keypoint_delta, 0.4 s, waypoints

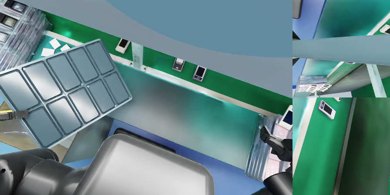R 470 588 26, 8 60 80, 99 0 -10, 107. L -450 591 71, 85 47 23, 51 -85 -12, 16. Camera 850, 0 98 22, 100 0 0

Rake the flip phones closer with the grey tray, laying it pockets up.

R500500500500500500500500500 L482477480496512474514486468
